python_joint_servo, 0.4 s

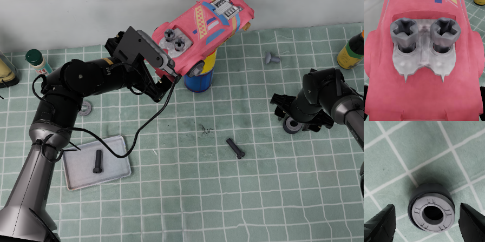R joints 7 114 -74 0 53 39, 373 -250 36, 1 0 -100, -52 -86 0, 55. L joints -14 107 -93 -46 47 62, 454 60 247, 44 -62 -64, -81 -58 0, 93. Camera 91 49 953, 32 -3 -95, -10 -100 0
right.servo_j([0.121, 1.990, -1.295, -0.008, 0.925, 0.676])
right.gripper.move(0.055)
left.servo_j([-0.239, 1.864, -1.617, -0.807, 0.817, 1.091])
left.gripper.move(0.093)

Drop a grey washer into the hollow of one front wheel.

right.servo_j([0.121, 1.993, -1.310, -0.007, 0.945, 0.672])
right.gripper.move(0.045)
left.gripper.move(0.082)
